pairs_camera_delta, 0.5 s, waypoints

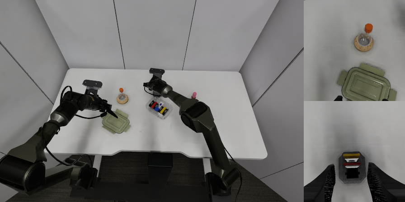R 31 -85 1049, 7 -2 100, 99 11 -7, 37. L -235 15 837, 12 8 99, 97 20 -14, 41. Camera 910, 0 -56 -83

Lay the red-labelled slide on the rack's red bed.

R: position x=+2 y=+1 z=+16 rotation rx=-0.2 ry=-0.6 rz=-0.7 grip=+1 | L: position x=-1 y=+1 z=+0 rotation rx=-0.1 ry=-0.1 rz=-0.1 grip=-1
